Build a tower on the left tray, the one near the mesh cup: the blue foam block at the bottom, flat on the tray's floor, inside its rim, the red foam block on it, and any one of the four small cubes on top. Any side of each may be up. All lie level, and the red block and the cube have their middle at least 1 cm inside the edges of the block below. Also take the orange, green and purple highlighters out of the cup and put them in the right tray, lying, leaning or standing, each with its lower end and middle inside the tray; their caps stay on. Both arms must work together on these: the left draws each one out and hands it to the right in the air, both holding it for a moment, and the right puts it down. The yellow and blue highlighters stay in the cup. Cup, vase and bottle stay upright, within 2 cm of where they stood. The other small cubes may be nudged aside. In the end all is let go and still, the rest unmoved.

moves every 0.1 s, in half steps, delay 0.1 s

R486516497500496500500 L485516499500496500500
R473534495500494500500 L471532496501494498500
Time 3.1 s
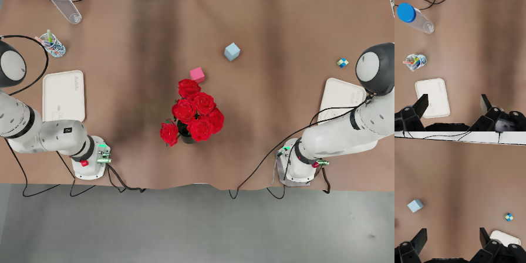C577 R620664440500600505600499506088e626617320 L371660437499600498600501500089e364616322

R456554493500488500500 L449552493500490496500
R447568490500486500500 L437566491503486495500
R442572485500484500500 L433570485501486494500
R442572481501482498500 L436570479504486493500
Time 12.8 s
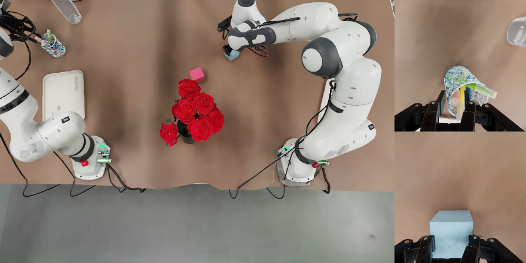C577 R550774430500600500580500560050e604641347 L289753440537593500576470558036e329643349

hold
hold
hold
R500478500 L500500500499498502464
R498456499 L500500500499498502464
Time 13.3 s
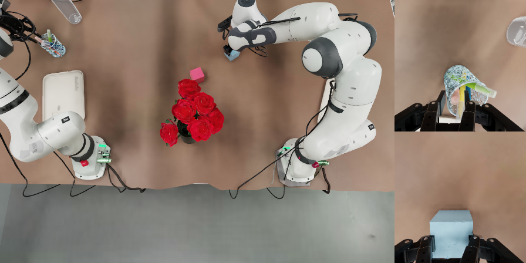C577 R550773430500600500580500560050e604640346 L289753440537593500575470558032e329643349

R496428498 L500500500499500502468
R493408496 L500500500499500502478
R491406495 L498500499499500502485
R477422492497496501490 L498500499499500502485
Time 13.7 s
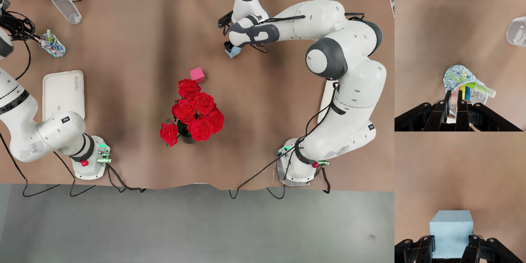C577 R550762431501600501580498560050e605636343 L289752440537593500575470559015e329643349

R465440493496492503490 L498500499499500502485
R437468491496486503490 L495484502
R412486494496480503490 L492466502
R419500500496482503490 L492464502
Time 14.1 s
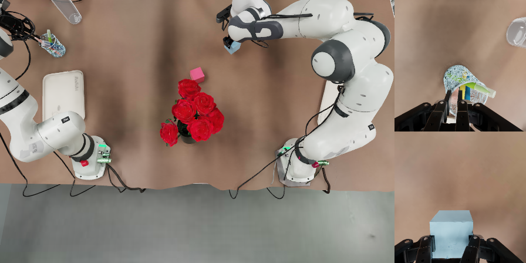C577 R545754429501600501577498564050e605633340 L289751440536593500575470559015e330642349

R409506506496480503490 L484448505
R401514511497478501490 L476436507
R392516515497476501490 L468424508
R409518517497480501490 L469436506
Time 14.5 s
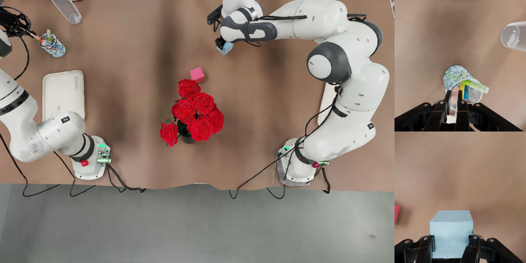C577 R533753426500600501571499571050e601636341 L287743441535594502575471559015e330641348

R406518518498478499490 L465432506
R404516519498476499490 L463428510
R393516518498474499490 L458420514
R407516516499480502490 L463438514
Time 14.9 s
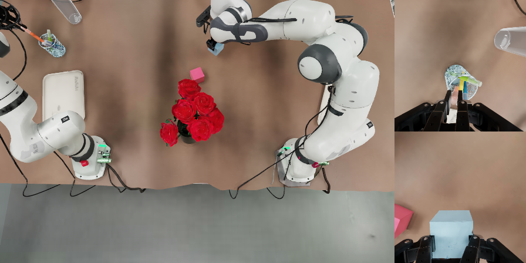C577 R522753426501600500563499578050e596641343 L283732443535594502575470559015e329641347

R405518517499480502490 L468438513
R403518516500478500490 L476436512495502497490
R394516516498476499490 L480426512495504497490
R412518516498480499490 L482444508
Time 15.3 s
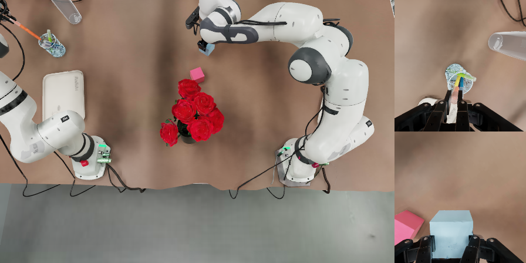C577 R510752425500600501556499583050e591647345 L280720444536593502575470559015e327642347

R415520516497482501490 L503446504496502498490
R418522517499482502490 L525450500497502496490
R432540518499484502490 L557466492497502494490
R443558517500488500490 L583476485498500492490
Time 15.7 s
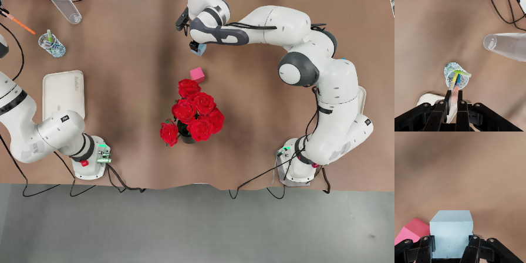C577 R500753425500600500549500587050e585654347 L281712445536593503575470559015e328641346

R456570515500490500490 L598486478498500492490
R467578514500492500490 L607496473500500491490
R474578515500494500490 L609502474502498492490
R475576516 L612506474503496490490
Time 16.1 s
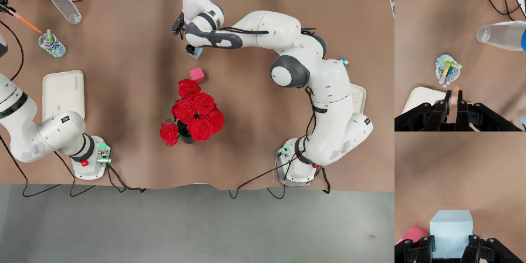C577 R497761425501600499547500589050e582660348 L294710443538593501574469559015e333635343

R476560519 L587506476502496492490
R476550519503496504490 L587506476504496493490
R476542519504496505490 L589506477504496493490
R476538519504496505490 L600506479506494492490
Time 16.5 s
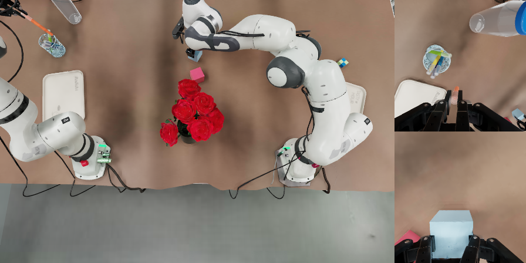C577 R497767425502600498546501589050e581664349 L306711440540592501573467560015e340628337

R477534517504496505490 L584504483506496492490
R480534516505496503490 L585502482506496492490
R480536516505496503490 L586500483505496491490
R480538516505496503490 L595502483505494491490
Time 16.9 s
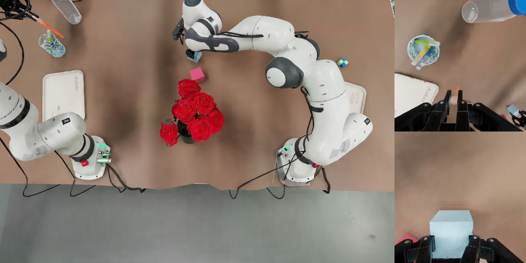C577 R497769425501600498546501589050e581665350 L319713437542591503572465560015e345623332

R480534516 L578500490506494494490
R480530516 L581500489506494494490
R480524516 L585498489506494494490
R480522516 L593498486506494492490
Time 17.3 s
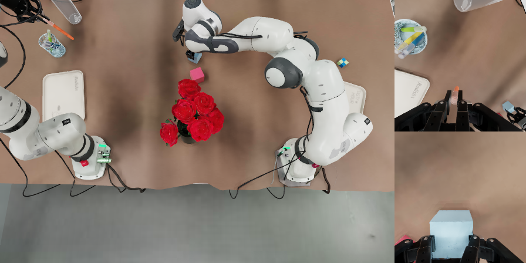C577 R497771425501600498546501589050e580667350 L331714435543590504571464561015e349619327

R483518516 L577496491506496494490
R487512511 L580496491506496492490
R493506510 L583496490506494492490
R497500505 L592496490506494492490
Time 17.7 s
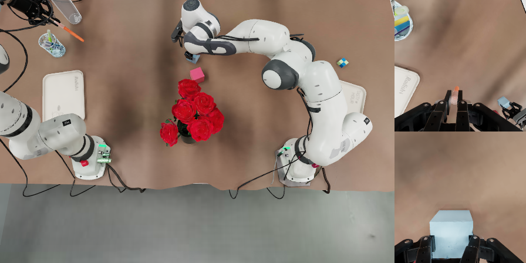C577 R494774427500600500545500589050e579669350 L343715432545589505569461561015e353616322

L576496493506494494490
R503500499498500499539 L579494492506494494490
R504500497498500499539 L582494494506494492490
R504498497498500499539 L592494493506494489490
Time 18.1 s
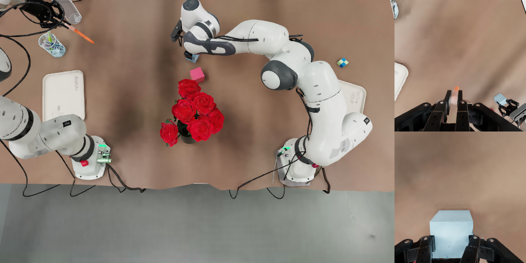C577 R494774428500600501545499590057e579670350 L354716430546588506568460561015e357615317

R505498496498500499532 L577492496505496491490
R505496496498500499522 L579492497506496492490
R505496496498500499512 L582490496506494492490
R505496496 L593492495506494492490
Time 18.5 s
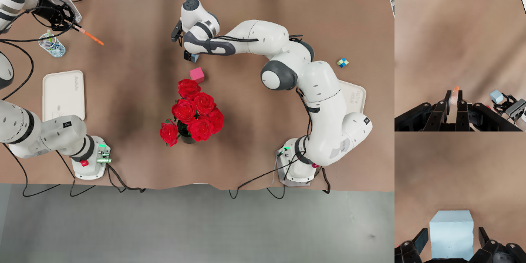C577 R494774428500600501545499590088e579670350 L366717427548587507567458561015e360613313

R505496496 L576490498506494492490
R505482496 L579490497506494492490
R505468496 L583488497505494491490
R505454496 L593490495505494491490
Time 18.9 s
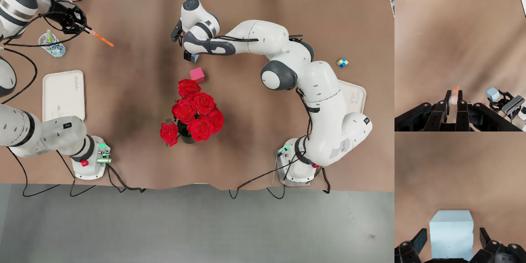C577 R494773428500600501545499590088e579670350 L378718425550586509565456562015e363612310

R503456495 L580488499505494491490
R502438492497500501461 L581488500506494492490
R503422490497500501461 L584488500506494492490
R502406488497500501463 L594488498506494489490
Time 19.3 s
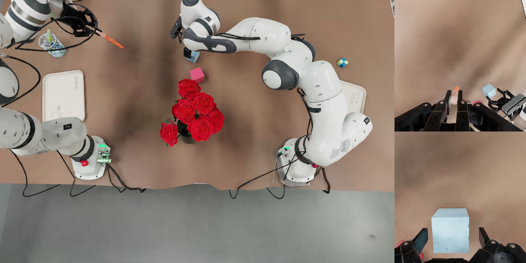C577 R494767429500600502545498590075e579667349 L389719423551585510564455562015e365612307

R501418485496500503474 L580486499505496491490
R502414483495496509485 L582486499505496491490
R504412480494492515495 L586486501505494491490
R508406477494490520500 L596486499506494489490
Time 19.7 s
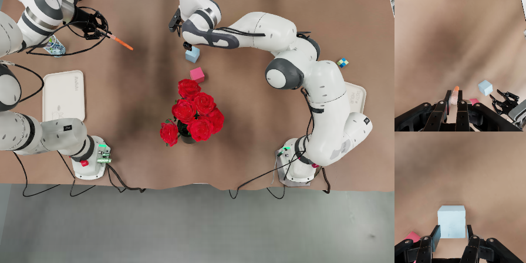C577 R493754430498600503543498590050e581661348 L401720420552584511562453563015e368612305

R513422475495490518500 L583486501505496491490
R517420468496488520500 L584486500505496491490
R519418460498486524500 L589484500506494489490
R522412455501484528500 L598484498506494489490
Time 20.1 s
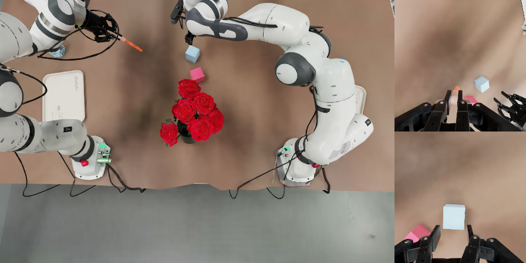C577 R494742429490599501537503593049e587653347 L412721418554583513561451563015e369612303

R523428458501488523500 L583484501505496491490
R534428450502488522500 L587484499505496491490
R537428443503488524500 L590484501504494488490
R540422438504486527500 L602486500504494488490
